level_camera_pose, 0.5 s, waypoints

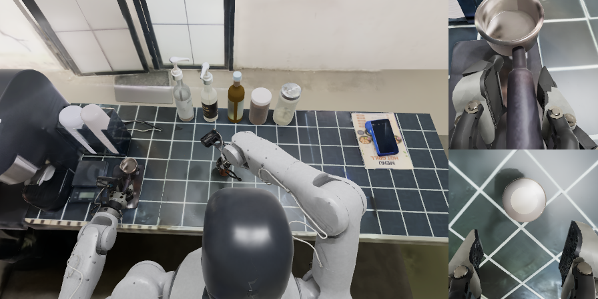R -2 937 440, -22 94 27, 74 -2 68, 76. L -400 995 373, 11 38 92, 99 -1 -12, 29. Camera 1070, -1 89 47, 100 1 0
R500734360478594527574498568076 L400749343511538592599499488029

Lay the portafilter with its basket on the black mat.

R500734360478594527574497568075 L398749344510536593599499489000
